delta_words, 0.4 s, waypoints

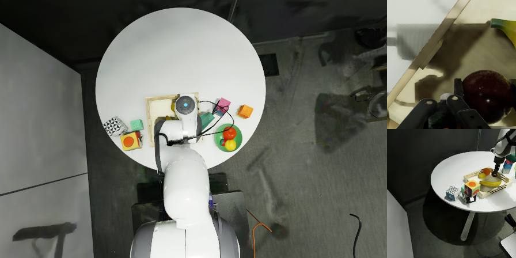R -22 947 145, 1 100 0, -71 1 -70, 51. Camera 1020, 1 100 10, 100 -1 0

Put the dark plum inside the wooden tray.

R left 2 down 16 away 6 cw 2 tipleft 1 close 40
